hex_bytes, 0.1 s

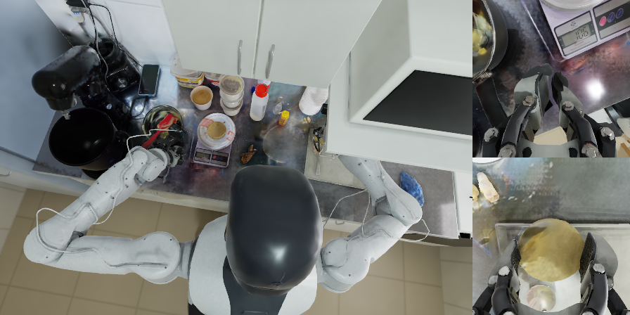R 408 1105 467, 8 90 42, 98 -1 -18, 75. L -210 1004 330, 28 87 41, 83 0 -56, 0. Camera 1118, 1 95 30, 100 -1 0

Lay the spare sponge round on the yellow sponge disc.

8037FD801800800800656800800800800800800FFF
